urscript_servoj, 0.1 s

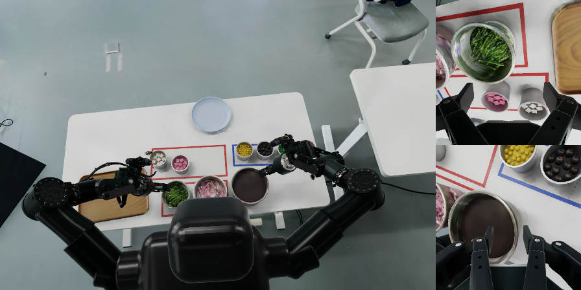R joints 86 -54 -23 89 -58 43 4, 341 -250 147, 10 37 -92, 35 -88 -32, 46. L joints -111 43 43 -114 21 -17 24, 301 190 168, 18 -20 -96, 16 97 -17, 87. Camera -36 -47 1313, 40 -1 -91, -7 -100 -2
servoj([1.5008, -0.9466, -0.4078, 1.5449, -1.0172, 0.7419, 0.0648]) # right
rq_move(123) # right
servoj([-1.9340, 0.7538, 0.7586, -1.9940, 0.3736, -0.2910, 0.4174]) # left
rq_move(5) # left

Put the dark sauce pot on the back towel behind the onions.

servoj([1.4940, -0.9628, -0.4124, 1.5380, -1.0429, 0.7473, 0.0906]) # right
rq_move(0) # left
